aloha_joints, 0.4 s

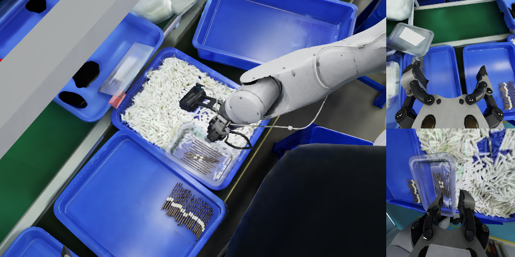R joints -15 -13 -5 -122 17 40 34, 342 -251 95, 27 22 -94, -3 -97 -23, 36. L joints 89 -85 -93 -127 78 -6 -63, 458 240 208, 82 -12 -56, -14 -99 2, 121. Camera 207 43 1021, 19 -28 -94, -83 -56 0
[1.561, -1.488, -1.623, -2.215, 1.365, -0.105, -1.094, 1.00, -0.263, -0.228, -0.086, -2.124, 0.300, 0.701, 0.591, 0.30]

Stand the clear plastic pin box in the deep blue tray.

[1.561, -1.488, -1.623, -2.215, 1.365, -0.105, -1.094, 1.00, -0.333, -0.294, -0.123, -2.047, 0.304, 0.668, 0.496, 0.27]
